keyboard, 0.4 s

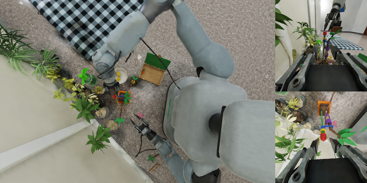R -161 823 30, -1 87 -50, 100 1 0, 39. L -44 865 -119, -72 3 69, 69 -5 72, 38. Camera 1251, -1 100 6, 100 1 0

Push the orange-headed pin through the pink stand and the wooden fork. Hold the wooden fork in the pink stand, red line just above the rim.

R> d1 r8 w6 L> d17 f26 s38 q6 l4 z2
